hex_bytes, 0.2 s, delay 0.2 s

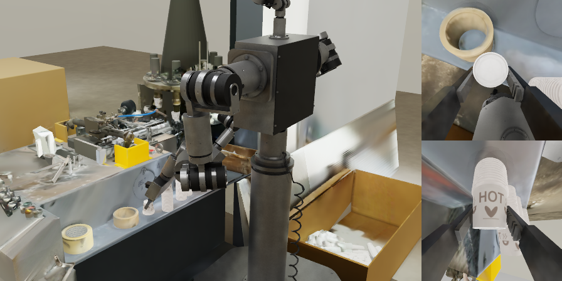R -70 861 1917, -65 71 -28, 40 0 -92, 37. L -246 864 1624, -47 87 17, 34 1 94, 37. Camera 939, 0 34 94, 100 0 0

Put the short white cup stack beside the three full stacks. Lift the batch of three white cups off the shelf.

8087F28158008008008AE8008008008008008008CE
